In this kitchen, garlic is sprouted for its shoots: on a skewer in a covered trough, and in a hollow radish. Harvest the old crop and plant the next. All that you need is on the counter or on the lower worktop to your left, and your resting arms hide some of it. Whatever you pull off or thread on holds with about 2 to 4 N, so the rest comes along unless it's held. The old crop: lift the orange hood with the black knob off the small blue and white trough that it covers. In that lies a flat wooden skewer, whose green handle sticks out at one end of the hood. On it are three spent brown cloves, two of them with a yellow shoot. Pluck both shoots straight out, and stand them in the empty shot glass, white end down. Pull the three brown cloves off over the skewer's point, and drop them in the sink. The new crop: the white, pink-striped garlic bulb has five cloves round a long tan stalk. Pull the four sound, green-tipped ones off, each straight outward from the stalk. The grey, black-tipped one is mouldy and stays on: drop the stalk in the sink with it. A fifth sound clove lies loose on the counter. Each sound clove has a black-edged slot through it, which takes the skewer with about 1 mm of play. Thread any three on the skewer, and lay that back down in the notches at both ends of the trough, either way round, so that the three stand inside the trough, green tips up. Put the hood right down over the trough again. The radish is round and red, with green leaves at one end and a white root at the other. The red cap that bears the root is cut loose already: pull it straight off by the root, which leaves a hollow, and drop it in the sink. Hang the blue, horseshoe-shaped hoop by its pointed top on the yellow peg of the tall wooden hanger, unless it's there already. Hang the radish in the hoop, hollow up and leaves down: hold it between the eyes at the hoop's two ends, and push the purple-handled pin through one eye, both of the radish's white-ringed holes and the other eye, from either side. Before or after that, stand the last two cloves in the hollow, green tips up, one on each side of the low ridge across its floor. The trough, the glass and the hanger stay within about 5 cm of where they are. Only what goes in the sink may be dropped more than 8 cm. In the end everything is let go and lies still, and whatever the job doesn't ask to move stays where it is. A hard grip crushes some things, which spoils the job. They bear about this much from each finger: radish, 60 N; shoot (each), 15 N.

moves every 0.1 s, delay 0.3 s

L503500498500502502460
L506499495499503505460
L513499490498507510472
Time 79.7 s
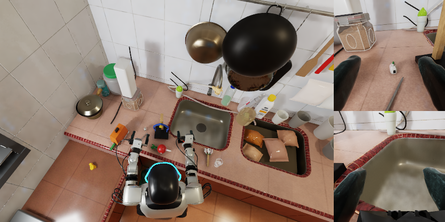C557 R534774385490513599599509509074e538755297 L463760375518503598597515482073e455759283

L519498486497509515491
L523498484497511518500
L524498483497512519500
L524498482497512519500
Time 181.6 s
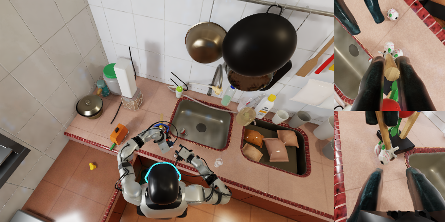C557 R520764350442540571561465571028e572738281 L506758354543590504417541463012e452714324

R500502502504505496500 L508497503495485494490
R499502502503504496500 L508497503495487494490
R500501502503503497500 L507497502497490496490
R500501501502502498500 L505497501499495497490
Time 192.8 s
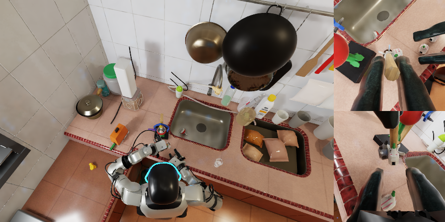C557 R511767345458525587572450548028e563748275 L501756351562562547539528412012e436734309

R496498498 L498503498
R496497498 L499503498
R497498498 L500502499
R498498499
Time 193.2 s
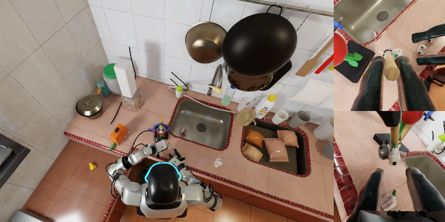C557 R511768345458524588571449548028e563748275 L501757351563562547540526412012e437736308

hold
hold
hold
hold
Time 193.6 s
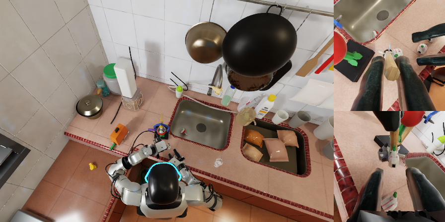C557 R510767345458523588571449548028e563748275 L501757351562562547540527412012e437736308

hold
R498502504
R496503509
R495505512500501500500
R496506512
R497505510
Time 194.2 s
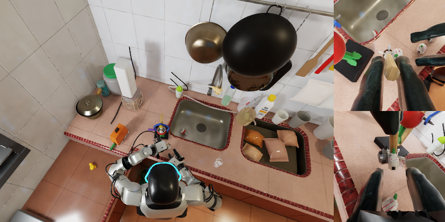C557 R510767346458523588572449548028e563749275 L501757350562563547540527412012e437736308

R498505509
R498504508500500499500
R498504508
R498503507
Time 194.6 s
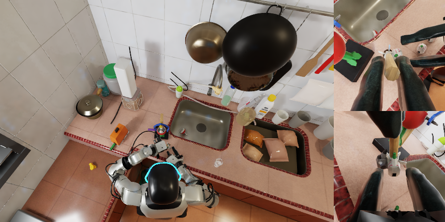C557 R508768350458522588572449547028e560751278 L501757350562563547540527412012e437736308

R497502506
R498500504
R499500503
R500500502
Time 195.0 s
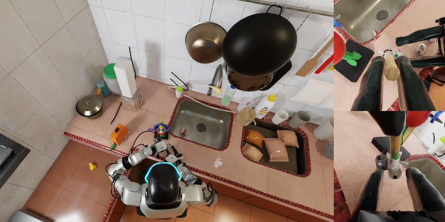C557 R507769352459523588572449547028e559752280 L501757350562563547540527412012e437736308

R500500502
R500499502
R500499502
hold
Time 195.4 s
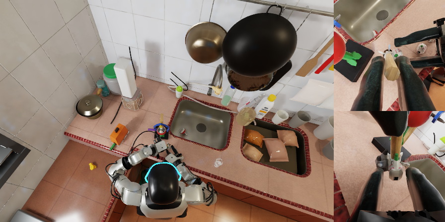C557 R507769352459523588572449547028e558752281 L501757350562563547540527412012e437736308

hold
hold
R500499500501500500481
R500499500501500500481
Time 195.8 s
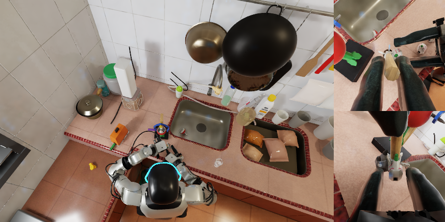C557 R507769353458523588572449547028e558752281 L501757350562563547540527412012e437736308

R500499500501500500491
R500500500500500500493
R500500500500500500493
R500500500500500500493
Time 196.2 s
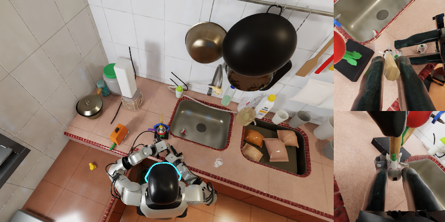C557 R507769353458522588572449547017e558752281 L501757350562563547540527412012e437736308

R502500498
R503500496
R506501492
R509501489
R514496489497498502490
R517490491494495504490
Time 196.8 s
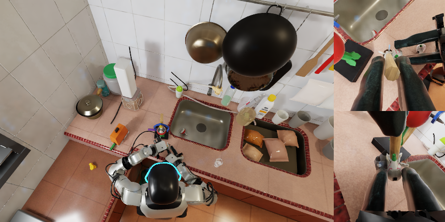C557 R507769352458522588572449547017e559751280 L501757350563563546539526412012e437736308

R522483493489492509490
R526479494486489511490
R532482491485488512490
R534486488486489512490
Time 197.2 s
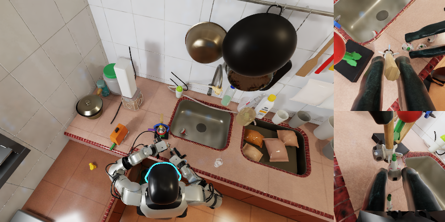C557 R513768348454526585570452552017e565747277 L501757350562562547540527412012e437736308

R526491492490493509490
R526499491491494508490
R529508485489492508490
R530511485490493506490
